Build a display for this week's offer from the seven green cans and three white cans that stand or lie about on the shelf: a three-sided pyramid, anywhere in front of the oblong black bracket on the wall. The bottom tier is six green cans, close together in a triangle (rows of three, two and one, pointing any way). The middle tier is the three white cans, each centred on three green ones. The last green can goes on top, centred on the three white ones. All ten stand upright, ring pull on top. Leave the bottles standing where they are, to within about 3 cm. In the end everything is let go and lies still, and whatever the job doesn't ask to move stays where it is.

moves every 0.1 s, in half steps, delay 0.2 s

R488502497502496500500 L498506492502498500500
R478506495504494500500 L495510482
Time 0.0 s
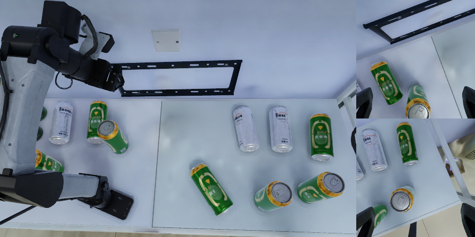C562 R606618283517589542592501461098 L442620351518589542593499462098

R449512486508484500500 L488522463506492500500
R425512480512476499500 L481524447510488500500
R433506483514478499500 L484516453512486499500
R429506485516476499500 L482516455514484497500
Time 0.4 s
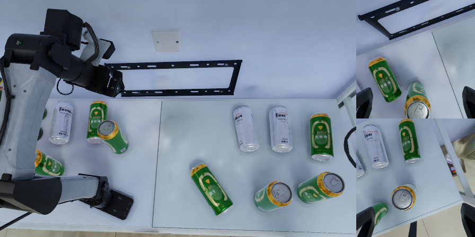C562 R602620281516589543593501464098 L441624347517590540593499463098

R427512490516474499500 L482524457516482497500
R413520486516468499500 L479540447514482497500
R437510491514478499500 L484522465512486497500
R439508491516478501500 L484520469514486497500
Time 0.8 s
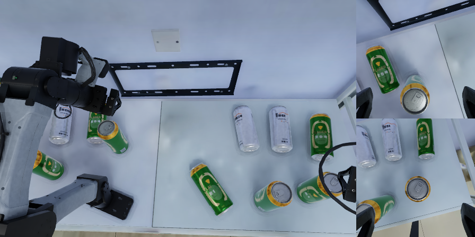C562 R590623277511586550597501476098 L438630337515588545595500469098

R435512491518476501500 L484526469514484497500
R425522488516472501500 L482542457512482497500
R419520482520470501500 L482534459512484497500
R423520484522472501500 L485530471512486497500
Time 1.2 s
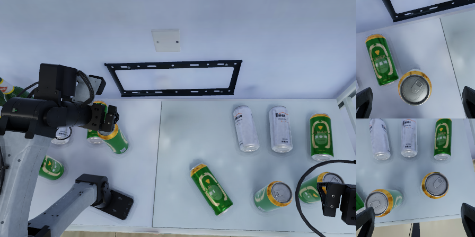C562 R580626275504583556600501491098 L435636329512586550597501475098

R437520489518478501500 L489526485510488498500
R448526495518480499500 L494526498506490498500
R456528500516484499500 L496516508506494498500
R462528502516486499500 L499508512506496498500
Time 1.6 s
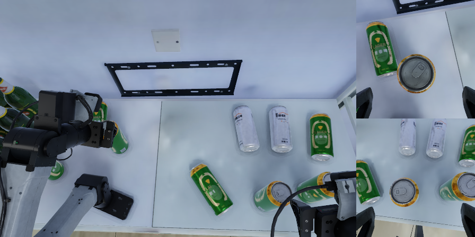C562 R566631270492577563599501511098 L433642322510583554598502480098

R478522509514494499500 L501500512508496500500
R491518516512502501500 L500496508508498500500
R497518518510504502500 L498494508506496498500
R497514518510504502500 L498494506506496498500
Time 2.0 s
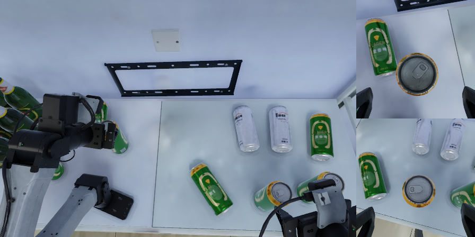C562 R560637269486574565598500522098 L433644323509583555598502481098

R497508516510502502500 L500496506
R499502512508502502500 L500496504
R499502512508502502500 L500496504
R499506512506502502500 L498496504
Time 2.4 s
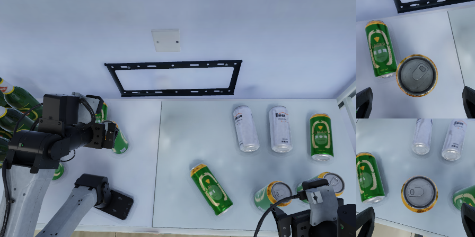C562 R559641271486574566598500521098 L433644323509583556598502482098

R501510512506502500500 L498496504
R500506510506502500500 L498496504
R500500508506502500500 L500496504
R500496506506502502500 L500496504
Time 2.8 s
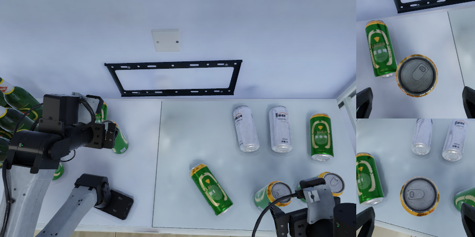C562 R559643272486573567598500521098 L433644323509583556598502482098

R500494504506502502500 L500496504
R500496504 L498496504
R500496504 L498496504
R500496504 L500496504
